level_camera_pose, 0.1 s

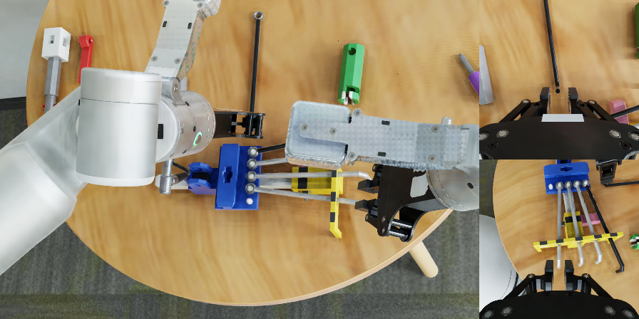R -67 646 168, -57 81 12, 20 -1 98, 11. L -205 672 268, 8 94 34, 98 0 -21, 18. Camera 715, -28 91 31, 96 29 0
R483662292443581512520499598011 L449668317508594534598500479018

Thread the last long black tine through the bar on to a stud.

R483661292443581512520499598010 L449668317507594534598500479019
